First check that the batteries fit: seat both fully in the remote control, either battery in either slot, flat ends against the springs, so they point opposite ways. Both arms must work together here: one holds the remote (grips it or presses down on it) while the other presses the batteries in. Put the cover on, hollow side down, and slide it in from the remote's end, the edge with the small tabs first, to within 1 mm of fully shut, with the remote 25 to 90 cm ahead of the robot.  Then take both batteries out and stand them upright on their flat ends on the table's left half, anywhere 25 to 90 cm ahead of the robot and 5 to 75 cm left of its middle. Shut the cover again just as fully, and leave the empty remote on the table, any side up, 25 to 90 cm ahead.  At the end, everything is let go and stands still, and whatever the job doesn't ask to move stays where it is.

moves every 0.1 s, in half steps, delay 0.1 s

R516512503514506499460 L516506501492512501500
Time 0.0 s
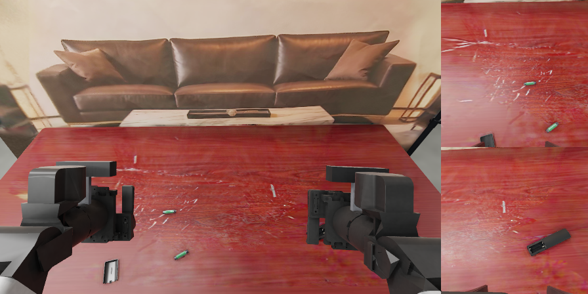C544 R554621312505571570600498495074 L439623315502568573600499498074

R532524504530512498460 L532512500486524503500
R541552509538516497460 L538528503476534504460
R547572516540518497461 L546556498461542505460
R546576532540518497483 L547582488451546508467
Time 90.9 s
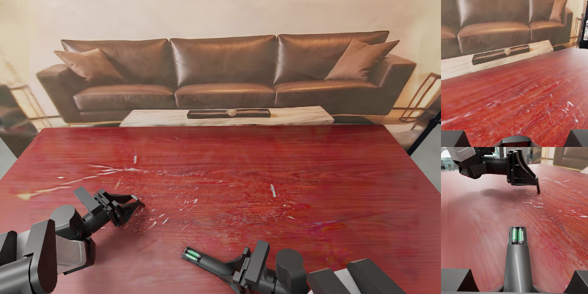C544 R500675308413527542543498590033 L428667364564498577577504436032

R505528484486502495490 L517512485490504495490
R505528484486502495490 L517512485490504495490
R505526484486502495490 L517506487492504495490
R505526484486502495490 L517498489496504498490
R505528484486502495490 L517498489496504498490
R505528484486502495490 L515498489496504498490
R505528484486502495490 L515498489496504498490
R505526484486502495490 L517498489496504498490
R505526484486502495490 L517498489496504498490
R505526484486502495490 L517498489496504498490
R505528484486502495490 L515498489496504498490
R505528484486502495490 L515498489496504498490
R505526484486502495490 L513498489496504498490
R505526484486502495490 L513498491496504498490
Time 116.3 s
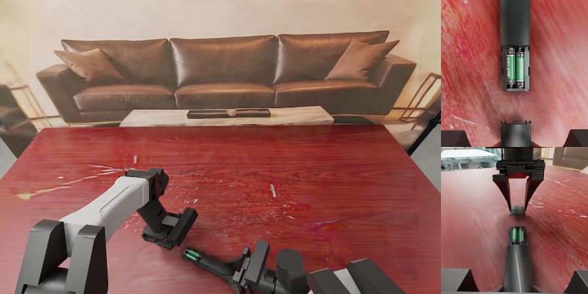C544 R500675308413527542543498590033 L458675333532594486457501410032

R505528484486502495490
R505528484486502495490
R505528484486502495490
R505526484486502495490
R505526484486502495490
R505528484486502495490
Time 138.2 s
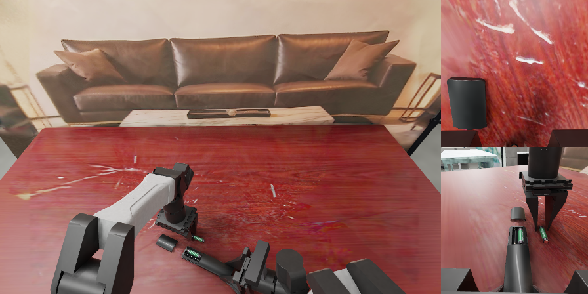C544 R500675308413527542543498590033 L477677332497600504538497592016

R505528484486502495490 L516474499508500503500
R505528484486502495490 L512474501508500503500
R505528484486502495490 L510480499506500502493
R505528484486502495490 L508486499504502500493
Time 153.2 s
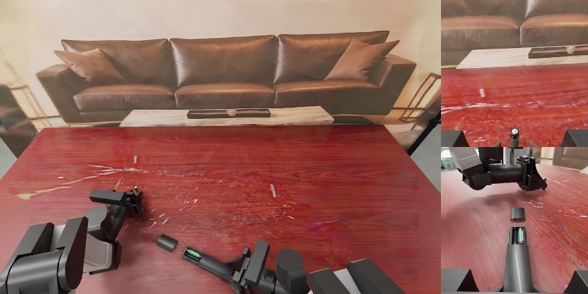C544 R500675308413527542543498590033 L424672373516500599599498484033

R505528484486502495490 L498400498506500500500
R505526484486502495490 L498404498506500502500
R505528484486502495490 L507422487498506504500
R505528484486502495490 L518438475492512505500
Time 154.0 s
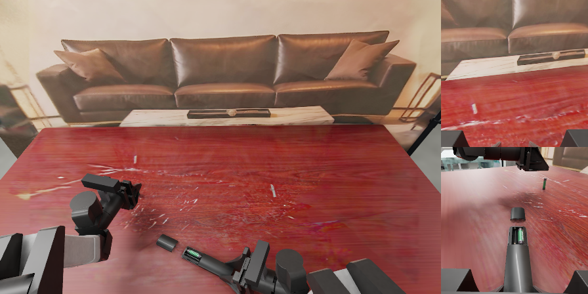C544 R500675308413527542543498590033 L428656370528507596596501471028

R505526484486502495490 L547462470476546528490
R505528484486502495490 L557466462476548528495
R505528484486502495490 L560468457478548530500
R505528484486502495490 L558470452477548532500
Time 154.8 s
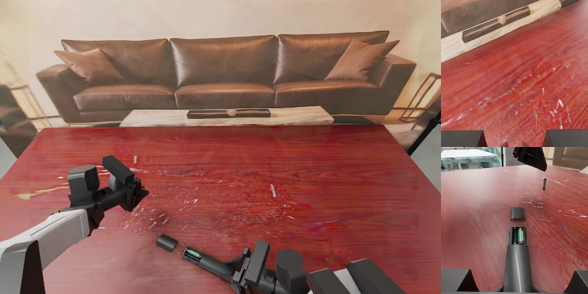C544 R500675308413527542543498590033 L440655362556539573576511436017

R505528484486502495490 L551470440487544539500
R505528484486502495490 L551468440489544541500
R505526484486502495490 L547466441493544542500
R505528484486502495490 L543464443497542544500
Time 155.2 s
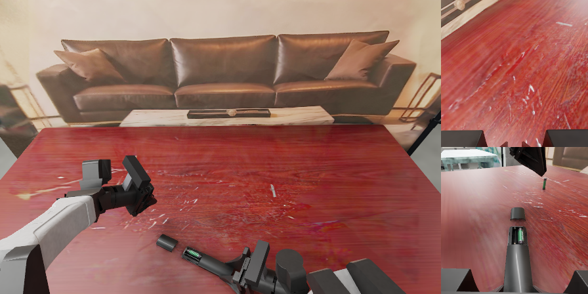C544 R500675308413527542543498590033 L448656355562555555558514420017

R505528484486502495490 L538464445500542546500
R505528484486502495490 L536462447502540546500
R505528484486502495490 L536462449506540549500
R505526484486502495490 L534460450508540547500
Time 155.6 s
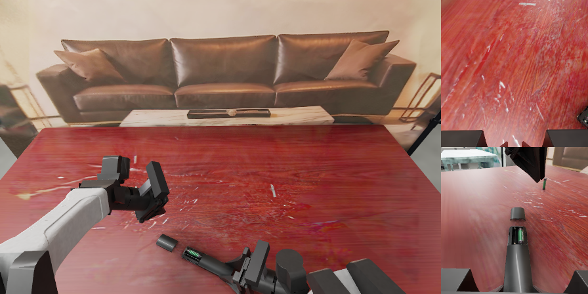C544 R500675308413527542543498590033 L456657347561569538537518409017

R505526484486502495490 L530470444508540547500
R505528484486502495490 L527478440508540547500
R505528484486502495490 L526480444512540547500
R505528484486502495490 L526482444514540547500
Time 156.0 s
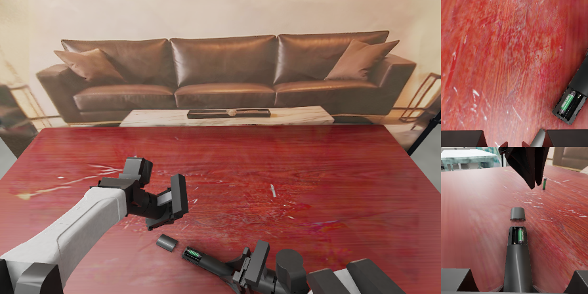C544 R500675308413527542543498590033 L465658338553581526511523403017

R505526484486502495490 L528482452520540546500
R505528484486502495490 L529478464527538544500
R505528484486502495490 L527478468531538543500
R505528484486502495490 L528476472533536543500
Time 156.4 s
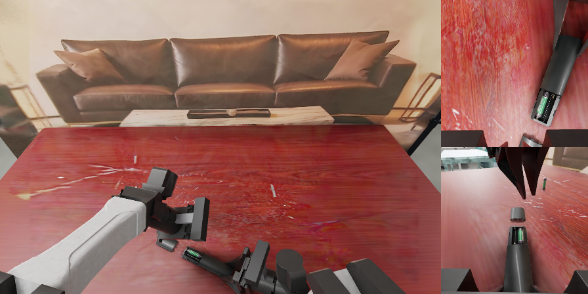C544 R500675308413527542543498590033 L471660331542588520489527404017

R505528484486502495490 L528478478537536539500
R505528484486502495490 L531476484541536537500
R505526484486502495490 L531484488536526525500
R505526484486502495490 L533490493531514514500
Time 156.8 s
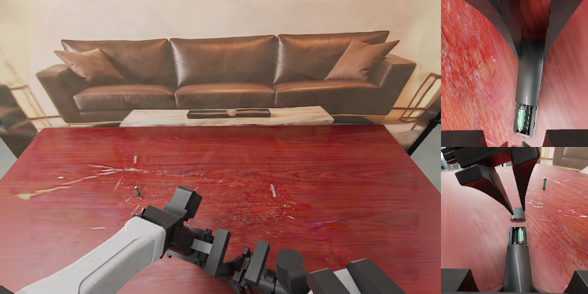C544 R500675308413527542543498590033 L478663322530593520466530411017

R505528484486502495490 L522482506526504506500
R505528484486502495490 L511488515520500502500
R505528484486502495490 L506492521518498499500
R505528484486502495490 L505500518514498501500
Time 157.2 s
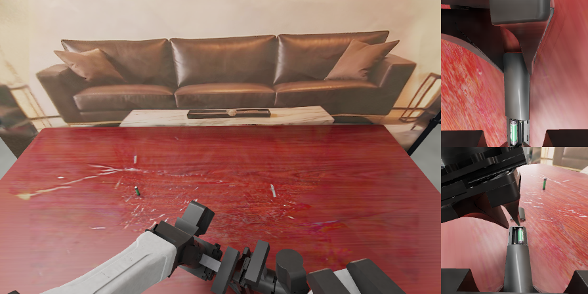C544 R500675308413527542543498590033 L481666320527594522459532414017

R505526484486502495490 L503508512510498501500
R505526484486502495490 L503504512510498501500
R505528484486502495490 L505510510508500501500
R505528484486502495490 L506512506506500500500
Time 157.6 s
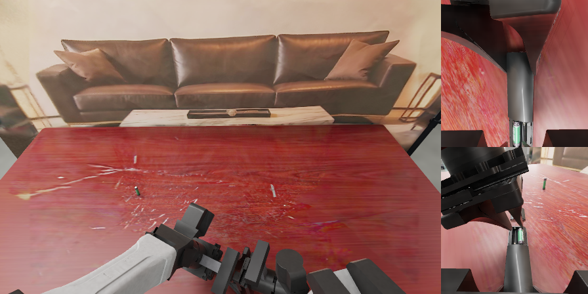C544 R500675308413527542543498590033 L481667321527593525460534415017

R505526484486502495490 L508516507
R505528484486502495490 L508514505
R505526484486502495490 L503508508
R505528484486502495490 L497500512506498500500
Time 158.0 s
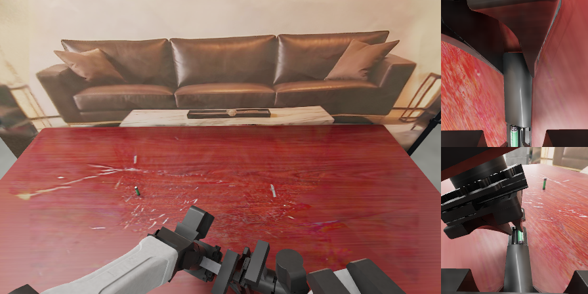C544 R500675308413527542543498590033 L481670321527593525460534415017

R505528484486502495490 L497496512506498500500
R505526484486502495490 L497498510506498500500
R505526484486502495490 L499498508
R505528484486502495490 L499498508
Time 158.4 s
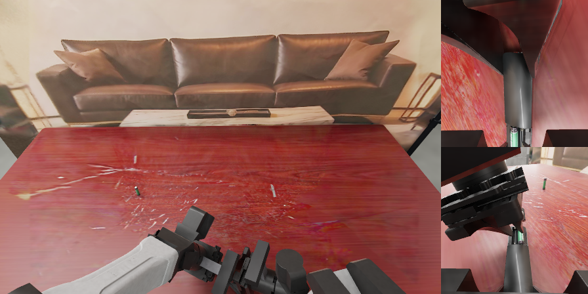C544 R500675308413527542543498590033 L481670321527593525460535415017

R505528484486502495490 L499498508
R505528484486502495490 L499498508
R505526484486502495490 L500498506
R505528484486502495490 L498498506
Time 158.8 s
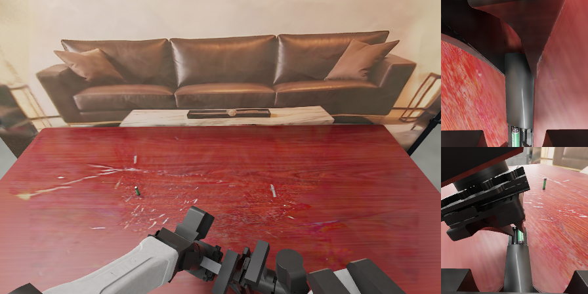C544 R500675308413527542543498590033 L482670321528593526460535415017

R505528484486502495490 L498498504
R505528484486502495490 L498498504
R505526484486502495490 L498498504
R505528484486502495490 L498498504
R505528484486502495490 L498498504
R505526484486502495490 L498498504
R505526484486502495490 L498498504
R505526484486502495490
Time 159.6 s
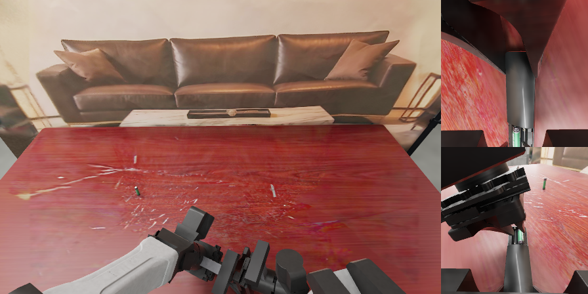C544 R500675308413527542543498590033 L481670322527592526460536416017

R505526484486502495490
R505528484486502495490
R505528484486502495490
R505528484486502495490 L504502498
R505526484486502495490 L508504495502500502500
R505528484486502495490 L506510496
R505528484486502495490 L506516496502500500500
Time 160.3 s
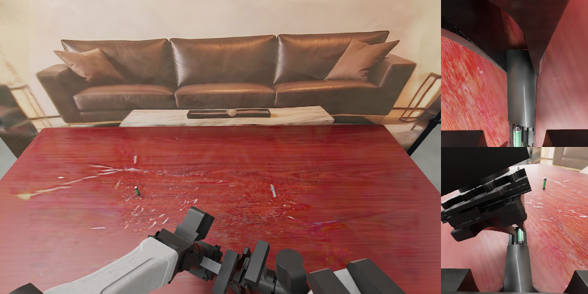C544 R500675308413527542543498590033 L481670322526592528461537416017

R505526484486502495490 L506518500
R505526484486502495490 L502520502500500496500
R505528484486502495490 L504518502
R505528484486502495490 L504516502
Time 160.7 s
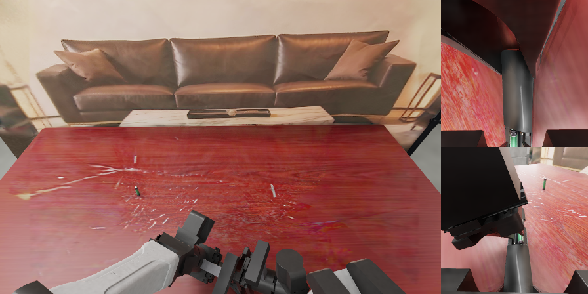C544 R500675308413527542543498590033 L481672322526592528461537416017

R505528484486502495490 L504518496
R505526484486502495490 L501520490496500500500
R505528484486502495490 L499518486494500500500
R505528484486502495490 L499516486492500499500
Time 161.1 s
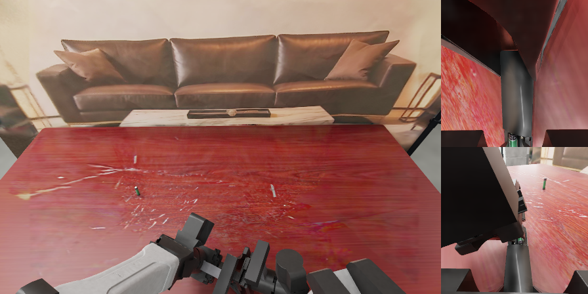C544 R500675308413527542543498590033 L481674322527591530461539416017

R505526484486502495490 L497516486492500499500
R505526484486502495490 L501508492494500500500
R505528484486502495490 L502500498498500500500
R505528484486502495490 L502500498498500500493
R505526484486502495490 L502500498496500500493
R505526484486502495490 L502500498496500498491
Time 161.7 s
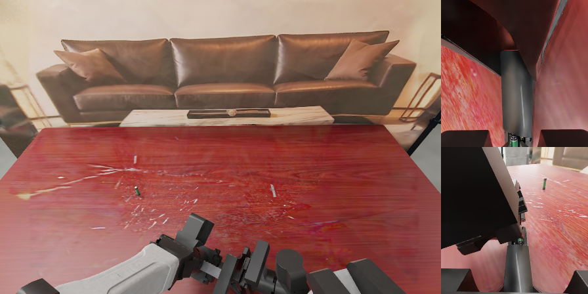C544 R500675308413527542543498590033 L481674322527591530461539417010

R505528484486502495490 L502500496496502500493
R505528484486502495490 L504500496496502500494
R505528484486502495490 L504500496496502500495
R505526484486502495490 L502500496
R505526484486502495490 L502500496
R505528484486502495490 L502502496
R505528484486502495490 L502500496
R505526484486502495490 L502500496
R505528484486502495490 L502500496
R505528484486502495490 L502500496
R505526484486502495490 L502500496
R505526484486502495490 L502500496
R505528484486502495490
R505528484486502495490
R505528484486502495490
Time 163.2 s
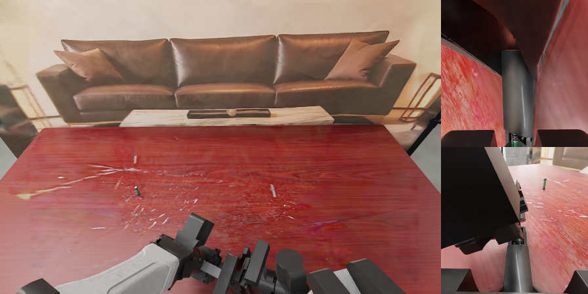C544 R500675308413527542543498590033 L481674322527591530461539417008

R505526484486502495490
R505528484486502495490
R505528484486502495490
R505528484486502495490
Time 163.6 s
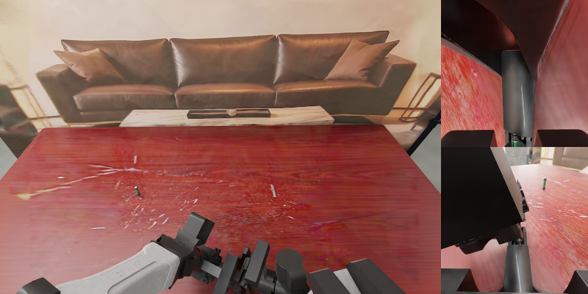C544 R500675308413527542543498590033 L481674322527592530461539416008

R505528484486502495490 L502472506504500500493
R505528484486502495490 L501446514508498501493
R505528484486502495490 L501440514508498501493
R505526484486502495490 L499438516508498499493
